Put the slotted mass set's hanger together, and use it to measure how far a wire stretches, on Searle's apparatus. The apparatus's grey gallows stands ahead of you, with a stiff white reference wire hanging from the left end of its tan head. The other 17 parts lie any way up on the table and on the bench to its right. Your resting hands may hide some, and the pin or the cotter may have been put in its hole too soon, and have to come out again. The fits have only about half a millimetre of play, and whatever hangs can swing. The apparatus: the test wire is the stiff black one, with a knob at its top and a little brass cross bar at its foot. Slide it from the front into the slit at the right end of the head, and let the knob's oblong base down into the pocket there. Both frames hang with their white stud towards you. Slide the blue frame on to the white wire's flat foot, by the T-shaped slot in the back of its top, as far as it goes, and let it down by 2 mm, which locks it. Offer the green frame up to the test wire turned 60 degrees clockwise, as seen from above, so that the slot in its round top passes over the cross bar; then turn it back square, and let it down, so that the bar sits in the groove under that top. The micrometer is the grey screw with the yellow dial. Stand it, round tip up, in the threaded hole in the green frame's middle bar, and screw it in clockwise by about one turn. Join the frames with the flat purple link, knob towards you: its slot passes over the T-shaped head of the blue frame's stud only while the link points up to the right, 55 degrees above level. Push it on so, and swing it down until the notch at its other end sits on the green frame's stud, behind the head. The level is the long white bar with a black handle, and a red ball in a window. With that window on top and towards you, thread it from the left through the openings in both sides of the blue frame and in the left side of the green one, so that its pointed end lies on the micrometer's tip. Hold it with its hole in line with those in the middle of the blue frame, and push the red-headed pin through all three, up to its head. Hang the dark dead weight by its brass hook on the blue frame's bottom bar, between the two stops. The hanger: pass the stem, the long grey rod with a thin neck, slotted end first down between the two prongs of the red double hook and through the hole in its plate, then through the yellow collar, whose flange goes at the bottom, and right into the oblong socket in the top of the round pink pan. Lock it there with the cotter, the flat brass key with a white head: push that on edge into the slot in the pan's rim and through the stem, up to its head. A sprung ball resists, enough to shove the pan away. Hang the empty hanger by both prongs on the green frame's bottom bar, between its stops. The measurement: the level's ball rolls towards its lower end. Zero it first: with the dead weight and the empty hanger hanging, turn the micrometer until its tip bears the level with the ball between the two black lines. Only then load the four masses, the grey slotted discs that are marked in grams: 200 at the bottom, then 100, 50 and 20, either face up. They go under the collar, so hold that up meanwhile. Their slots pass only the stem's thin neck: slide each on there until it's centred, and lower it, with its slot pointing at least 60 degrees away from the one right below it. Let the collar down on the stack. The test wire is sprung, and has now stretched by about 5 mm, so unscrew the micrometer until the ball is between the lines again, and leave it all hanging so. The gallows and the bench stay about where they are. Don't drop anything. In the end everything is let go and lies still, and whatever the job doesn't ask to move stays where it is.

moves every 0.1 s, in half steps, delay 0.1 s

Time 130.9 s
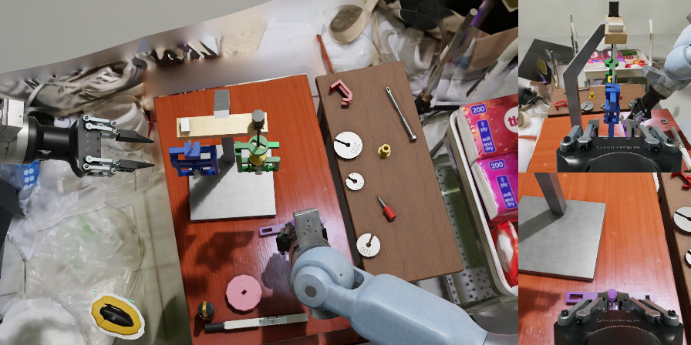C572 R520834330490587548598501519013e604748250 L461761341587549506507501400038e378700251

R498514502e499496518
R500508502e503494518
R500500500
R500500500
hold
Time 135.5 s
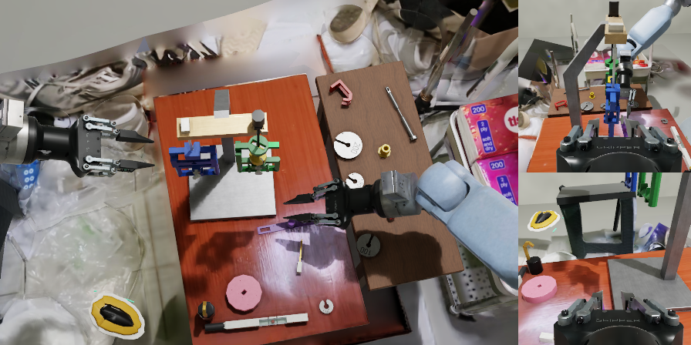C572 R515821332412547498498502600026e615729271 L461761341587549506507501400038e378700251

R530532500502486496500e473518512
R526528498502490496500
R520518503502494498500
R518516499500494498500
R514514501502494498500
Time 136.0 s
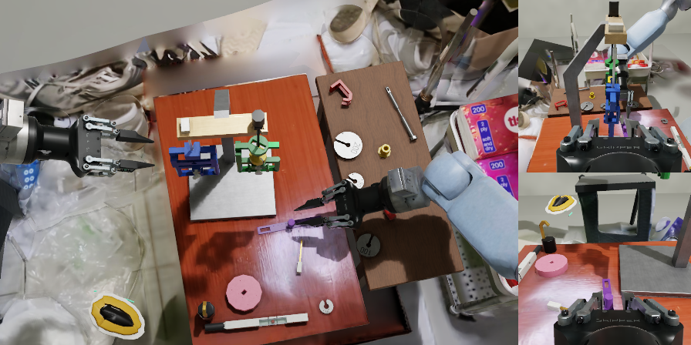C572 R520827331413549488487501599026e610732275 L461761341587549506507501400038e378700251

R512514499502494498500
R514514499500494498500
R514514499500494498500
R512510501
R506506502
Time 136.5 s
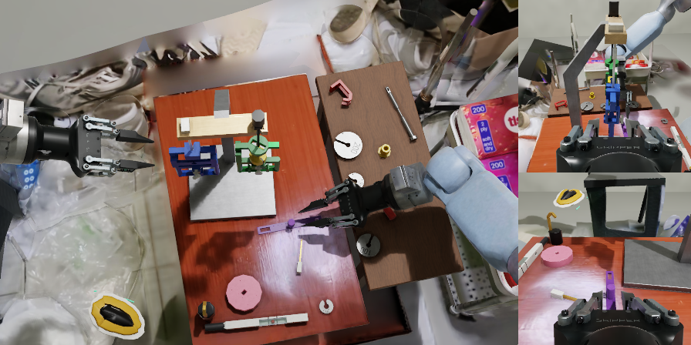C572 R523829331415550484482500598026e607733277 L461761341587549506507501400038e378700251

R504504500e496508494
Re496508494
hold
hold
hold
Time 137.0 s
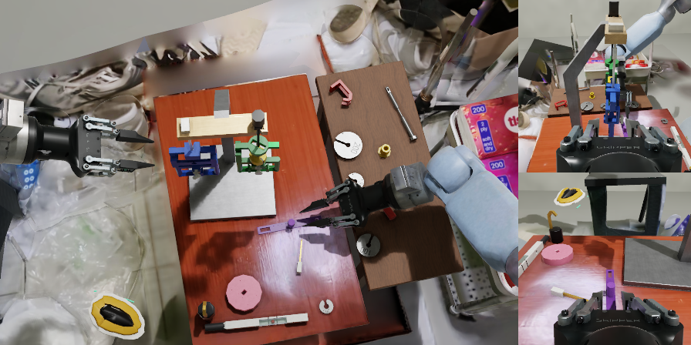C572 R523830331415550484482500598026e606734276 L461761341587549506507501400038e378700251

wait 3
R488506497
R480512495
R476512496
R490508497
R492508499
R490510497
